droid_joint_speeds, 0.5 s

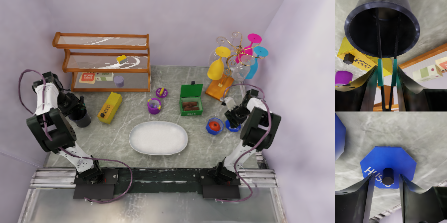R joints -23 104 66 -46 -13 -67, 301 -427 27, 17 17 -97, 69 -72 0, 37. L joints 27 99 83 -69 5 -108, 332 418 130, 11 -6 -99, 70 71 3, 27. Camera -156 5 976, 48 -4 -87, 0 -100 5

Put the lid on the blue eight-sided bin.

[0.00, 0.00, 0.00, 0.00, 0.00, 0.00, 0.59, 0.00, 0.00, 0.03, -0.04, -0.01, 0.01, 0.51]
